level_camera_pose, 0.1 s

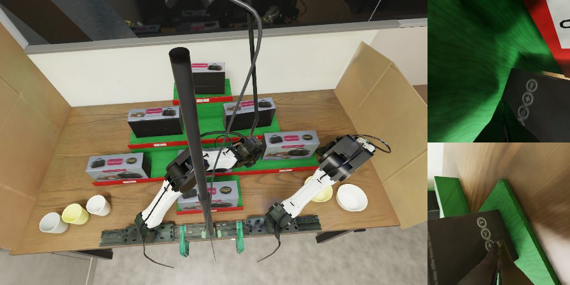R 472 921 542, -50 64 59, 53 76 -38, 0. L 187 935 533, 51 71 48, 61 -70 38, 0. Camera 972, -2 84 54, 100 3 0
R618730385450564559553576462000 L547734383551571548561430538000

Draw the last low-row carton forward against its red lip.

R613732385447563556552577462000 L550732382554569548559428536000
